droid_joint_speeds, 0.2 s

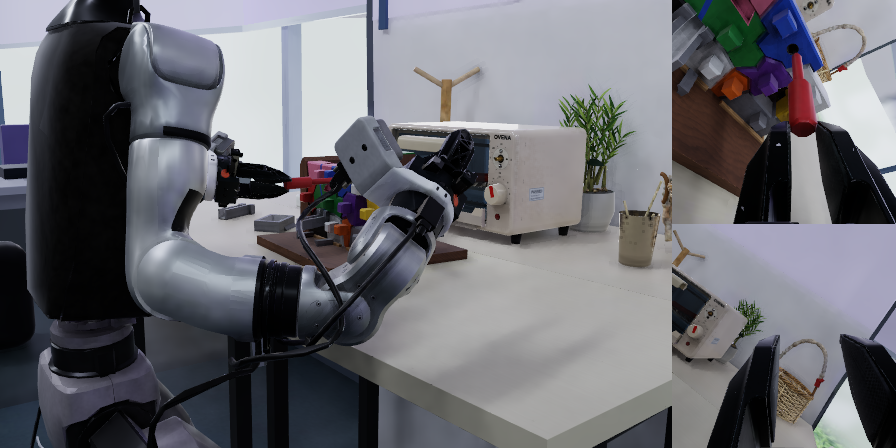R joints 2 -19 -35 4 21 -55 50, 235 -245 184, 77 42 48, 6 -80 59, 33. L joints -11 56 -76 -46 -62 -56 41, 232 78 114, 94 -31 -12, -5 -49 87, 14. Camera -232 -733 236, 55 81 -19, 83 -56 0

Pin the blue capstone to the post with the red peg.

[0.49, -0.09, -0.05, -0.67, -0.03, 0.99, -0.27, 0.59, 0.01, 0.00, -0.02, 0.01, 0.01, -0.01, 0.00, 1.00]
